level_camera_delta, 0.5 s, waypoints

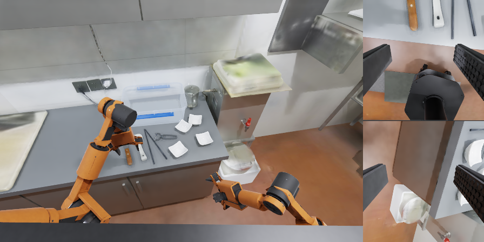R 124 731 297, -33 82 47, -37 -57 74, 73. L -237 650 432, -6 98 18, 96 1 29, 73. Base. Camera 846, 0 73 69, 100 0 0

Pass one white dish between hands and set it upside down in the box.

R500501499500501501500 L500500500500499500500 B526503491
